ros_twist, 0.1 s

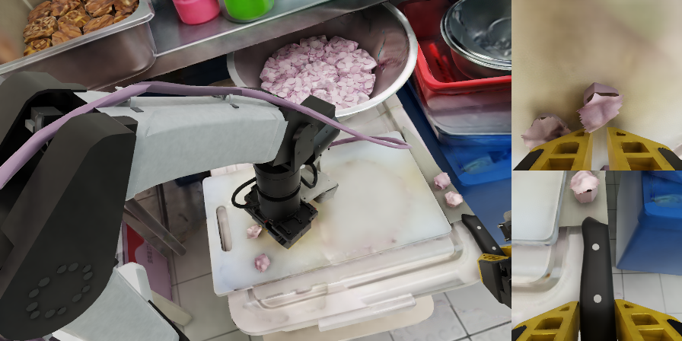R 312 -135 14, 54 47 -70, 65 -76 0, 23. L 235 164 26, -14 2 -99, -38 -93 3, 9. Camera 51 26 561, 43 35 -83, 41 -90 -17

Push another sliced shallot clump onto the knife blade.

right_twist: {linear: {x: 0.000, y: 0.000, z: 0.000}, angular: {x: 0.00, y: 0.00, z: 0.00}}
right_gripper: {position: 0.000}
left_twist: {linear: {x: 0.069, y: -0.020, z: 0.001}, angular: {x: -0.04, y: -0.04, z: -0.23}}
left_gripper: {position: 0.010}
